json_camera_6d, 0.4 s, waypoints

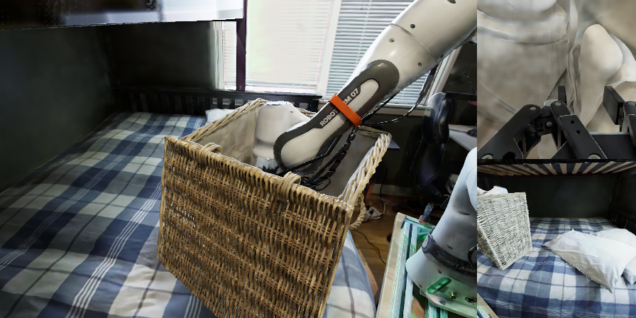R 55 183 699, -11 92 38, -98 -3 -20, 39. Camera 736, 1 -85 -53
{"arm": {"position": [0.055, 0.183, 0.699], "rotation": [0.167, 0.396, -0.903, -0.980, -0.035, -0.196], "gripper": 0.039}}

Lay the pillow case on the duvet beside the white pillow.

{"arm": {"position": [0.055, 0.227, 0.719], "rotation": [0.165, 0.405, -0.899, -0.980, -0.037, -0.196], "gripper": 0.038}}
